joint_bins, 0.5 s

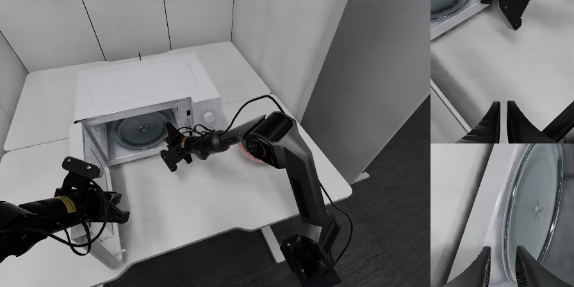R joints 29 122 -70 -1 -16 -91, 481 -27 79, 72 42 -54, 47 28 84, 20. L joints -43 58 -43 0 40 0, 211 127 238, 49 -41 -77, -63 -78 1, 5. Camera -103 -9 724, 62 -21 -76, -32 -95 0

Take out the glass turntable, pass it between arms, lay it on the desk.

128 128 128 127 128 129 53 127 128 128 129 128 127 10
